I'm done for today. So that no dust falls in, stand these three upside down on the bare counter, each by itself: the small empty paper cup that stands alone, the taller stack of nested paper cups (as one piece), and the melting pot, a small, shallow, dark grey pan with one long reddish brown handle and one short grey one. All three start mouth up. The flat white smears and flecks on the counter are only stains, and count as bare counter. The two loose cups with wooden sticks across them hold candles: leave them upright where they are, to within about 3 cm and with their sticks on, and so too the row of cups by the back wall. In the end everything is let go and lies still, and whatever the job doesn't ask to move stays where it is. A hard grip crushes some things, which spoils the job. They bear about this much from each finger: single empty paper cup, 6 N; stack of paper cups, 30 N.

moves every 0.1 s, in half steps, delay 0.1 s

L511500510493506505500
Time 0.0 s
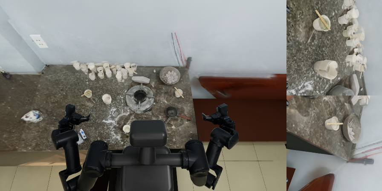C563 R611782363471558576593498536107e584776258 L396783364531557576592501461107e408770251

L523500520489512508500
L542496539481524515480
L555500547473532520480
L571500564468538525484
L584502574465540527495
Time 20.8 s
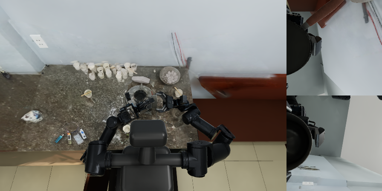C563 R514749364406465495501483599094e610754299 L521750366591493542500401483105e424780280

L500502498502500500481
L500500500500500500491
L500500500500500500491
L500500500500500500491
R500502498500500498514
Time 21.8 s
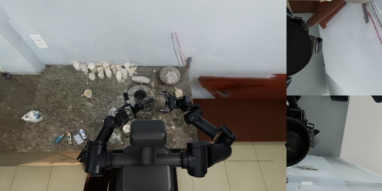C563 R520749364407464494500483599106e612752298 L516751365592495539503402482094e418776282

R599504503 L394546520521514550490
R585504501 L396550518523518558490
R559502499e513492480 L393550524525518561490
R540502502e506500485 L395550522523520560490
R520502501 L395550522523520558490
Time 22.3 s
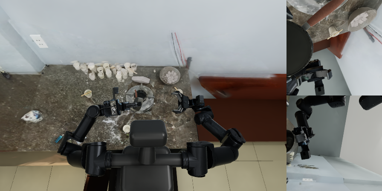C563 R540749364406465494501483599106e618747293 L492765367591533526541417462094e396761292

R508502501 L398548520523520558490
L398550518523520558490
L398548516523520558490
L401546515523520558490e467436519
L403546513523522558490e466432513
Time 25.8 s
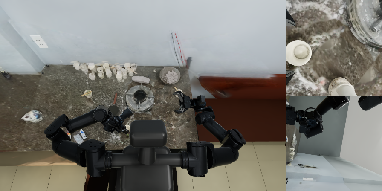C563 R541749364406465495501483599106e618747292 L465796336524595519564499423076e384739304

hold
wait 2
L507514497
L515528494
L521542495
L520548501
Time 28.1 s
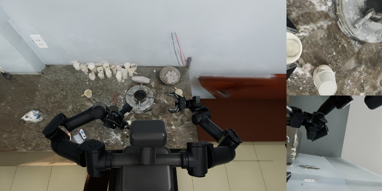C563 R533753364406466494500483598092e615751294 L474788340543589513567478429054e383736304

R427522501500500502488 L519456546479476442500
R423520500500500502478 L517458547479476442500
R425516500500498502484 L517460545478476444500
R429512501500498500489e456536507 L517460545478476444500
R433508502e459534506 L520460542478476444500
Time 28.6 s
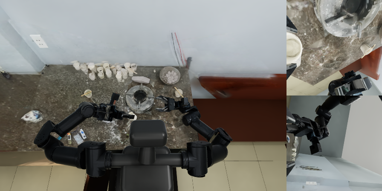C563 R516758364406467494500482598065e606759297 L480775351581557511554432450054e378735294

R443500501 L518462541476476444500
R447502500 L520460542477478442500
R454502499 L520464540480480446500
R458500499 L519468535481480453500
R466500499 L516474529484484461500
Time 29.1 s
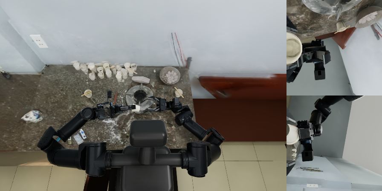C563 R503759364406466494500482598064e599764299 L485764362597514522520406473054e380741289

R474500500 L513478522487488468500e524546490
R480500501 L510484516492492476500e522536491
R482498499 L506488511494494485500
R488498498 L503494509497496493500
R494498499 L501496504
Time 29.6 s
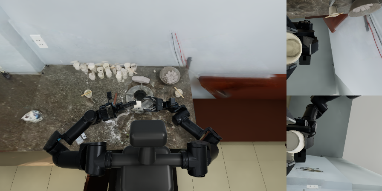C563 R498759365406466494500483598064e595765301 L488759366596496529501402483054e384749287

hold
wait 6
R480502501
R459504502
R457504501
R467504501
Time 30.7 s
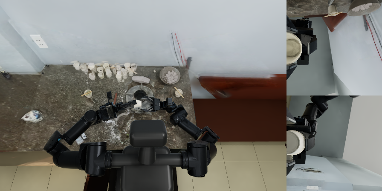C563 R492759364406466494500482598064e593766302 L488759366595495530500401483054e384749287

R483504503498500500481
R496502501498500500481
R502500502500502500487
hold
hold
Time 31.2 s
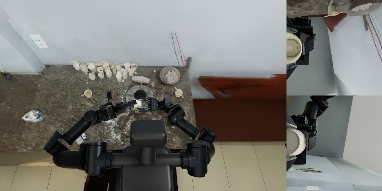C563 R489760365406466495500483599047e590767303 L488759366595495530500401483054e384749287

hold
L500500500500500500522
L498500500500500500522
R522502499500500498500 L476500500500500500516
R542504501499500496500 L454500499
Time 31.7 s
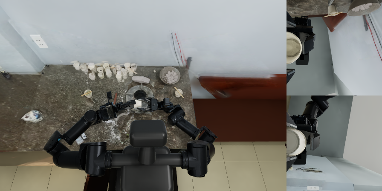C563 R490760365406466494500483599047e592766302 L488759366595495529500401483074e383748287

R555520498496506475500 L419504501
R554536494493508456500 L396504502
R550544490491510444500 L398506504
R542546488492510438500 L415506503
R539546484492508436500e569426487 L441506501e489478490
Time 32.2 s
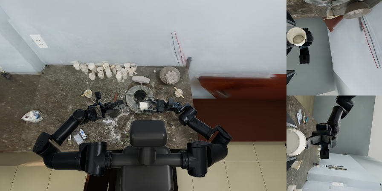C563 R501768364400498502502489599047e608756299 L468758366595494529499402483076e376738284

R539546486490510434500e552434494 L459506502e495490493
R538540490492512436500 L480500501
R536538489494510436500 L492502501
R536538489492508438500
R532536489492508438500
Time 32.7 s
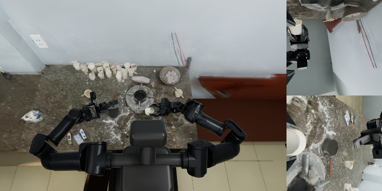C563 R511783360417555508508498600047e618741301 L461759366595495530500401483076e375735282

R530536492493508438500
R526534490493508438500
R521542493492506446500e431516578
R513550492493504454500
R505562493494504473500
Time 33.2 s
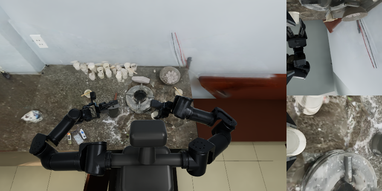C563 R521795358458590508517499599047e609741316 L461759366595495530500401483076e375735282

R496566497498500488500
R500554498
R501540494
R500518498
R502508498e504492503
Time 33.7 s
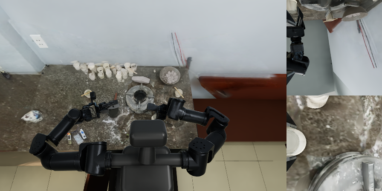C563 R521807357466594506517499598047e603744319 L460759366595495530500401483076e375735282

Re503490505
R503500505
hold
hold
hold
